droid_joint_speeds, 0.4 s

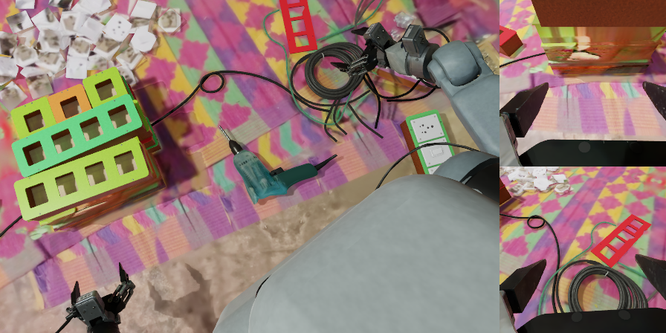R joints -97 53 55 94 22 -14 -37, 389 -454 220, 75 24 -61, 33 -95 2, 101. L joints 117 -62 -50 -114 -24 8 17, 301 343 225, 80 -19 -57, -24 -97 -1, 101. Camera 128 41 1216, 16 -12 -98, -61 -79 0

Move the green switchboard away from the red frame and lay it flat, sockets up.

[-0.64, 0.51, 0.32, 0.36, 0.01, -0.01, 0.27, 0.00, 0.00, 0.00, 0.00, 0.00, 0.00, 0.00, 0.00, 0.00]
